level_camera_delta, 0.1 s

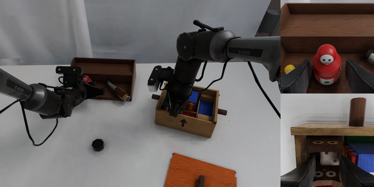R 98 428 403, -9 99 7, 33 -4 94, 32. L -198 442 532, 8 43 90, 100 -1 -8, 49. Camera 485, -1 67 74, 100 1 0

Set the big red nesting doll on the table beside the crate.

R502470500501500500499 L502511505497501500501
